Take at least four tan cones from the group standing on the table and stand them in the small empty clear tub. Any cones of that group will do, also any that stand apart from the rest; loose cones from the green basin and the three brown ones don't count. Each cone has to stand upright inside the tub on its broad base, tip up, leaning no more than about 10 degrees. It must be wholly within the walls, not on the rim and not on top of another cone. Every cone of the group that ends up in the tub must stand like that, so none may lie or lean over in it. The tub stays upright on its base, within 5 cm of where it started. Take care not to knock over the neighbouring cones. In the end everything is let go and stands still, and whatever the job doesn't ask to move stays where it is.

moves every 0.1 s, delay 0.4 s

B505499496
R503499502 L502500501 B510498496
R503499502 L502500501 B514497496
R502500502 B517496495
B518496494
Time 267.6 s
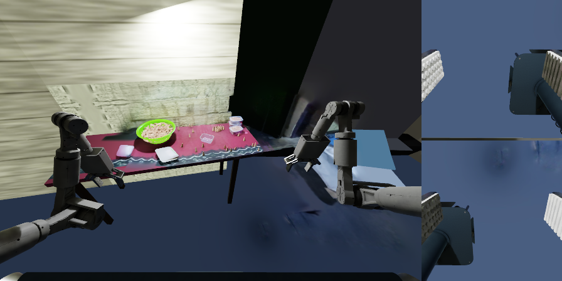C538 R601636364501600503600499500082e613606315 L389636343502600501600498502081e385615305 E500537

L502500501 B518496494
B518496494
B518496494
B518496494
B518496494
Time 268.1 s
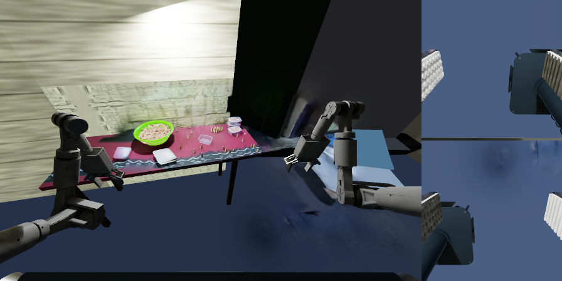C538 R600638364501600503600499500082e612608315 L388638343502600500600498501081e384617305 E500537

B518495494
B518495494
B518495494
B518496494
B518496494
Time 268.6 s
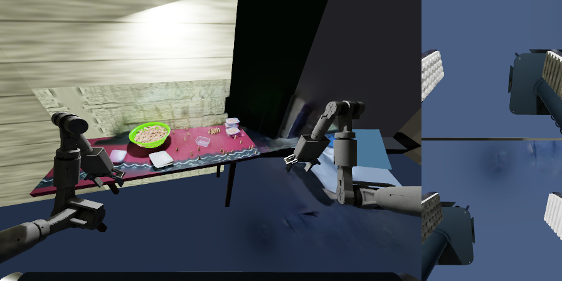C537 R602638367501600503600499500082e614608318 L391638346502600501600498502081e387617307 E500537

B518496494
B518496494
B518496494
B518496494
B518496495
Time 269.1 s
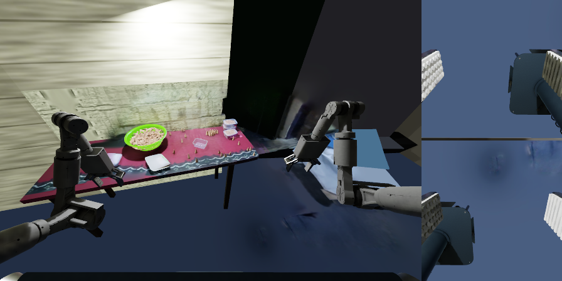C538 R605637365501600503600499500082e617608316 L394637344502600501600498502081e390616305 E500537

B518495495
B518495494
B518495494
B518496494
B518496494
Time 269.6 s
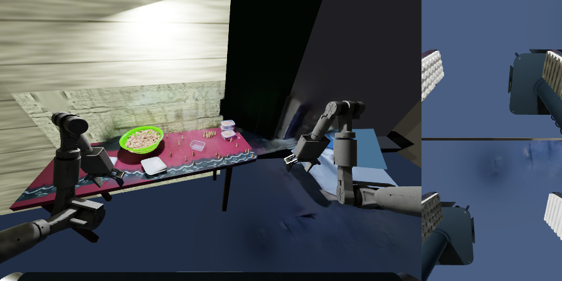C537 R599637367501600503600499500082e611607317 L388637346502600501600498501081e384616308 E500537

B518496494
B518496494
B519496494
B519496494
B519496495
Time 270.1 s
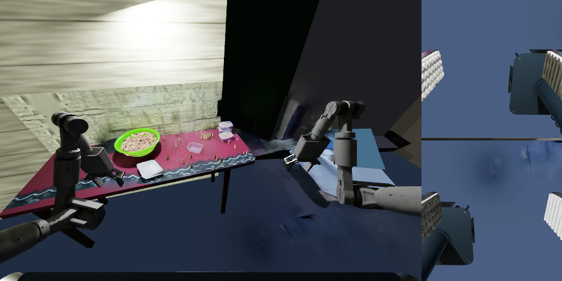C538 R606642364501600503600499499082e618612315 L395642345502600501600498501081e390621307 E500537

B518496495
B518496494
B518495494
B518495494
B518495494
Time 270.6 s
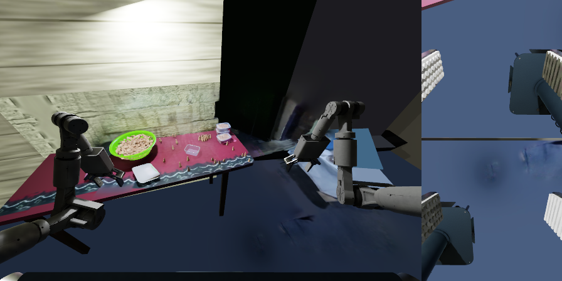C537 R604636364501600503600499500082e616607315 L392636344502600501600498501081e388615306 E500537

B518496494
B518496494
B518496494
B518496494
B518496494
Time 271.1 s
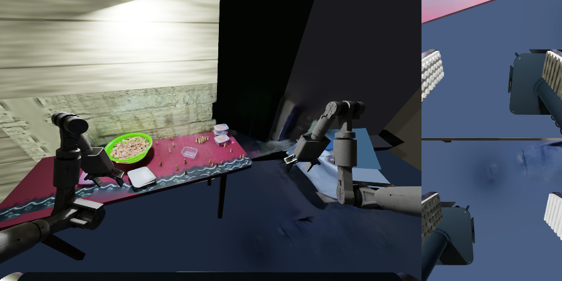C537 R607635367501600503600499500082e618606318 L395635347502600501600498501081e391614309 E500537

B518496495
B518496495
B518496494
B518496494
B518496494
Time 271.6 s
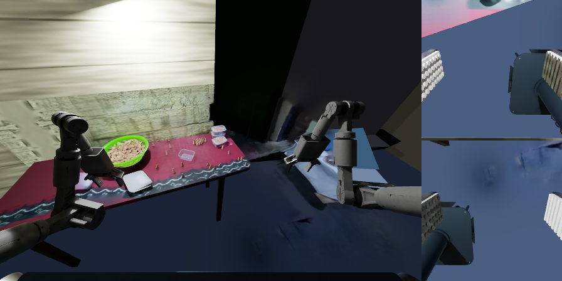C538 R609636363501600503600499500082e621607314 L398636343502600501600498501081e393615304 E500537

B518496494
B518495494
B518495494
B518495494
B518496494
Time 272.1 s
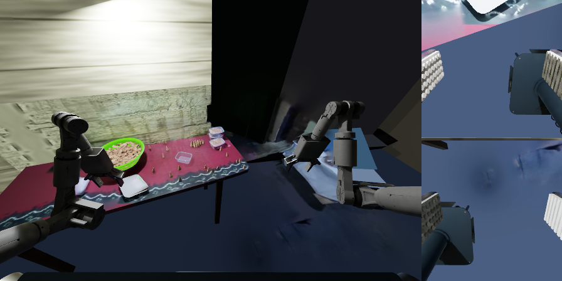C538 R606640366501600503600499500082e618610317 L395640345502600501600498502081e391619307 E500537

B518496494
B518496494
B518496495
B518496494
B518496494
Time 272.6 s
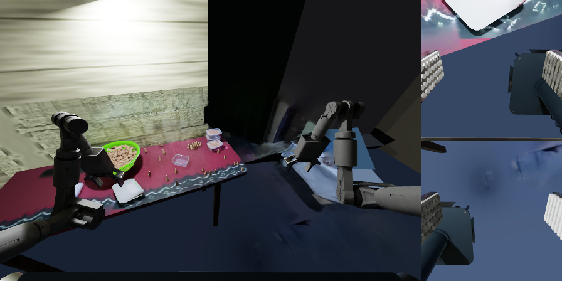C538 R605636366501600503600499500082e617606317 L394636345502600501600498502081e390615307 E500537

B519496494
B519496494
B518496495
B518496495
B518496494
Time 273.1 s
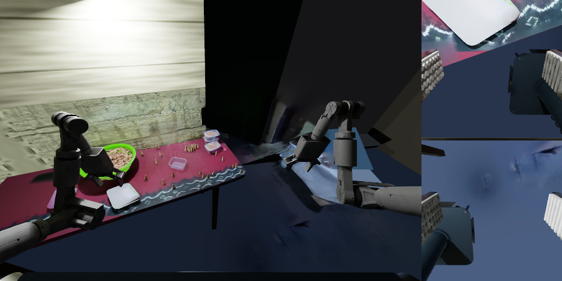C537 R604635365501600503600499500082e615606316 L392635346502600501600498501081e388614307 E500537

B518496494
B518496494
B518496494
B518496494
B518496494
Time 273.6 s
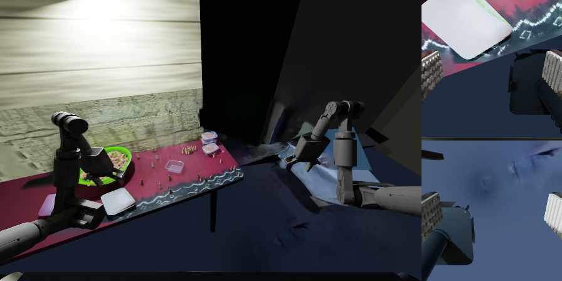C537 R605635365501600503600499499082e616605316 L393635347502600501600498500081e389614309 E500537

B518496494
B518495494
B518495494
B518496494
B518496495
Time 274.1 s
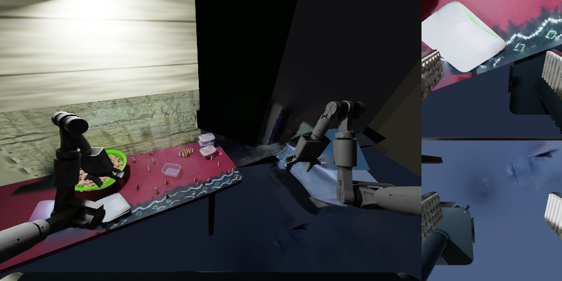C537 R606636366501600503600499500082e618606317 L395636347502600501600498501081e390615308 E500537

B518496494
B518496495
B518496494
B518496494
B518496494
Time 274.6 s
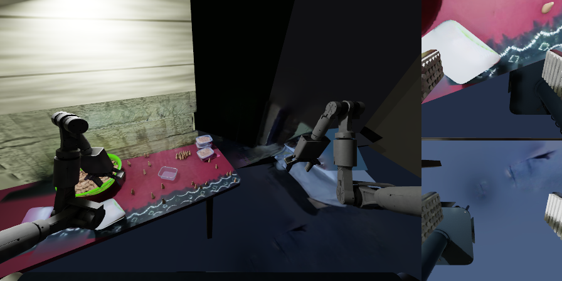C538 R603637362501600503600499498082e614608313 L391637345502600501600498500081e386616307 E500537

B519496494
B519496494
B519496494
B518496494
B518496494
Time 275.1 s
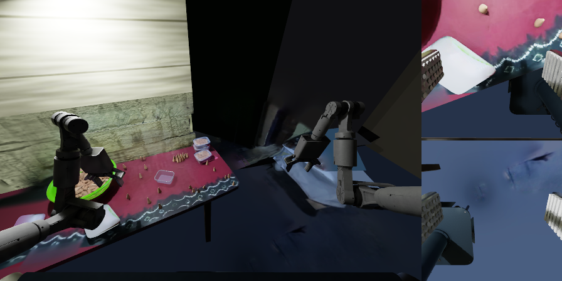C537 R603635365501600503600499500082e615605316 L392635345502600501600498502081e388614306 E500537

B518496494
B518496495
B518496495
B518496494
B518496494
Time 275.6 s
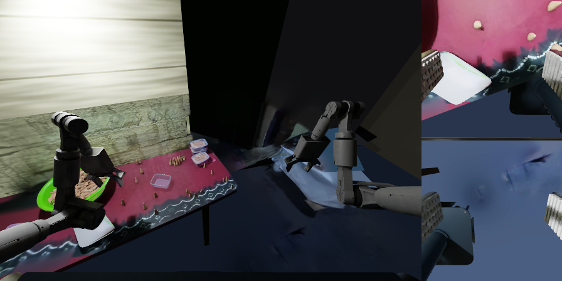C537 R605633366501600503600499502082e618603317 L394633341502600501600498504081e391612303 E500537

B518496494
B518496494
B514497496
B509498498
hold
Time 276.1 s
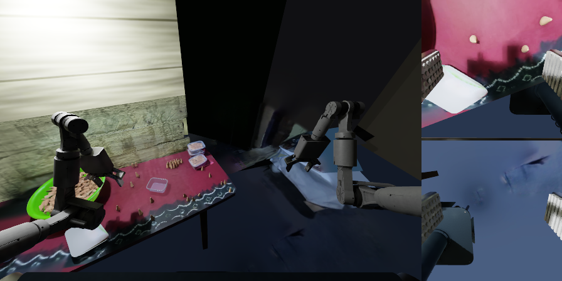C538 R605638366501600503600499500082e617609317 L394638345502600501600498502081e390617306 E500537

hold
hold
hold
L504500497500501500460
L509501494500501500460
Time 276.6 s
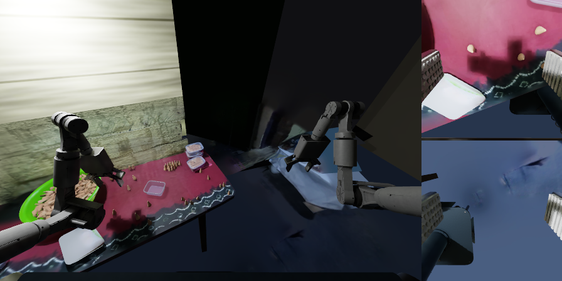C538 R605638365501600503600499500082e617608316 L394638345502600501600498501081e390617307 E500537

L520510487499502501460
L528518481499504501478
L532528477499505501500e508518471
L533535475499504501500e503520464
L524540480498504501500
L516542486498503501500
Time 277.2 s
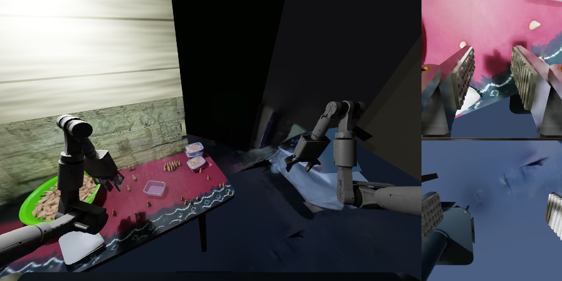C538 R605638365501600503600499500082e617608316 L400640342502600500600498498030e393619303 E500537

L506540491
L500536495e480506476
L499526497e480503484
L497518497
L499509499
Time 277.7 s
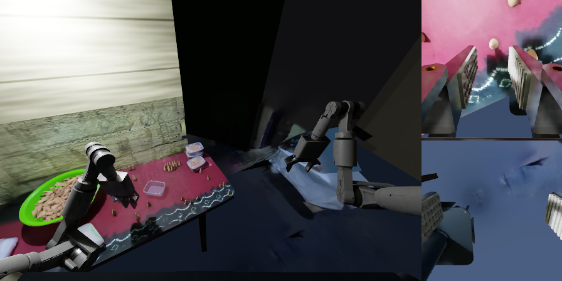C538 R605638365501600503600499500082e617608316 L413659333500600500600500492028e394628287 E500537

L499502499
hold
hold
L499505499
L497509499
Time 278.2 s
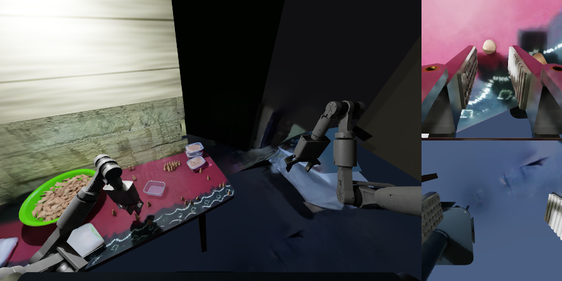C538 R605638365501600503600499500082e617608316 L414669332501600499600499492028e389630280 E500537

L497515498
L498519499
L499518499e486499492
L499517499e486499494
L497512499
L499506499
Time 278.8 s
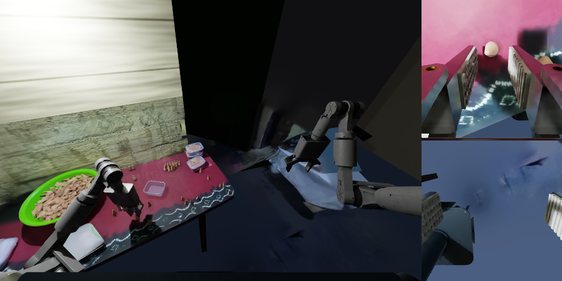C538 R605638365501600503600499500082e617608316 L413674332501600499600499492028e387630277 E500537

L500503499500500500480
L500501499500500500480
L500501500500500500486e493498501
Le493498501
hold
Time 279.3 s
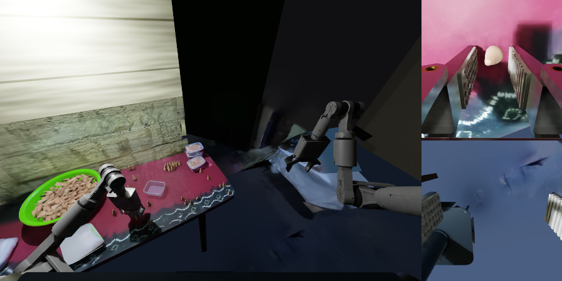C538 R605638365501600503600499500082e617608316 L413680332500600498600499492025e383630275 E500537

hold
L500490500
L500480500
L501470502
L501463504
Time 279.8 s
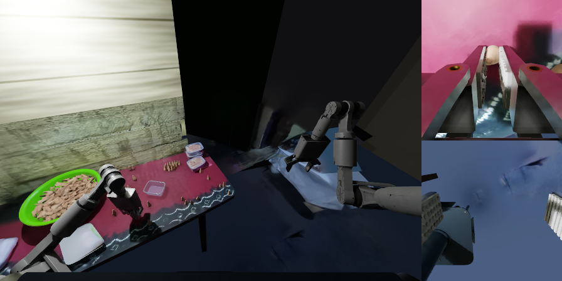C538 R605638365501600503600499500082e617608316 L412681332500600499600500492011e382629276 E500537

L503472515
L505483525
L508492539
L510498549
L510499555
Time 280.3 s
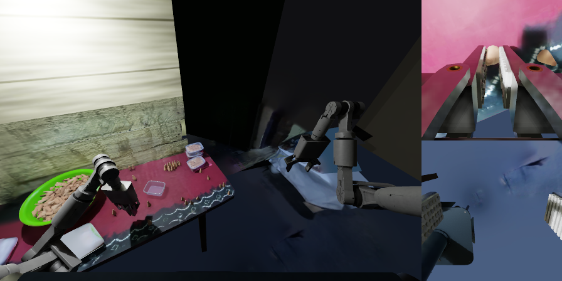C538 R605638365501600503600499500082e617608316 L412668332500600498600500492011e384627283 E500537

L510499558e507476542
L509499550
L507499542
L505500528
L504499518
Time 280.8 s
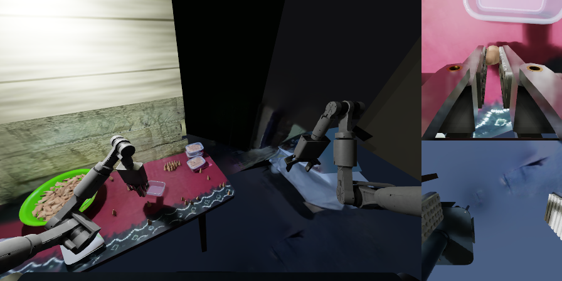C538 R605638365501600503600499500082e617608316 L417666356500600498600500492011e389620300 E500537

L502504508
L500509502
L500506500
hold
hold
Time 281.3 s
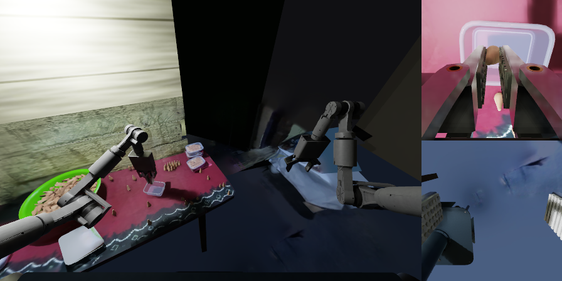C538 R605638365501600503600499500082e617608316 L420666372500600499600499492011e392612312 E500537

hold
L499504501500503499500
L497509501500506499500
L497516500500504500500
L498520500
L499519499
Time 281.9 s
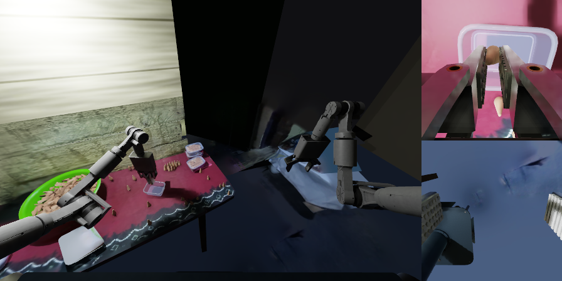C538 R605638365501600503600499500082e617608316 L420668373501600499600499491011e392612312 E500537

L500517499
L500512499
L500507499
L500503500500500500513
L500501500500500500513
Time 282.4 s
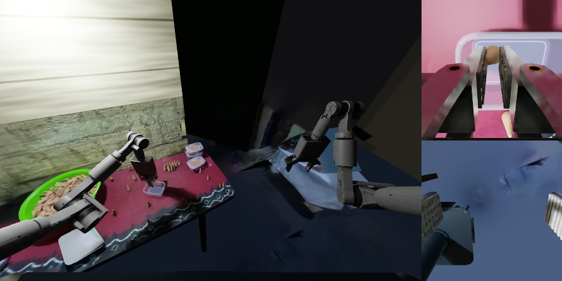C538 R605638365501600503600499500082e617608316 L419676374501600499599499487011e390613310 E500537

L500501500500500500510
hold
hold
hold
L500492500
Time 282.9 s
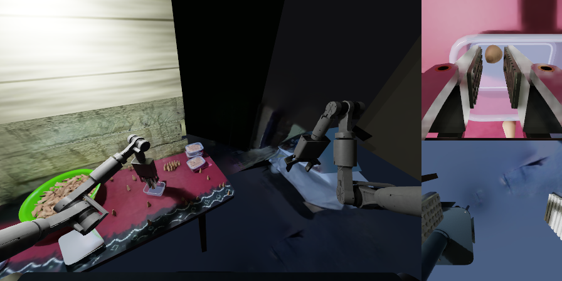C538 R605638365501600503600499500082e617608316 L419679374501600499599499487020e390614309 E500537

L500484500
L500477499
L500471499
L501478491500499500509
L501486483500498500509
L502496469500498500508
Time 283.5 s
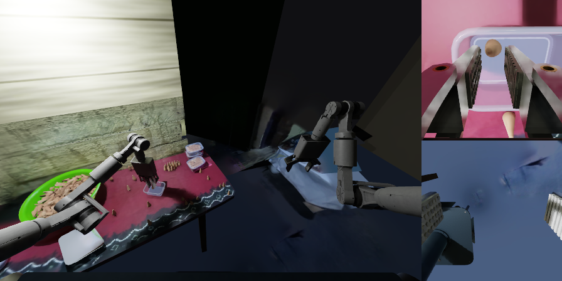C538 R605638365501600503600499500082e617608316 L419675372501600498599499486021e390614309 E500537

L503502458500498500500
L503506456500498500500
L502508461
L502507473500498500500
L501506484
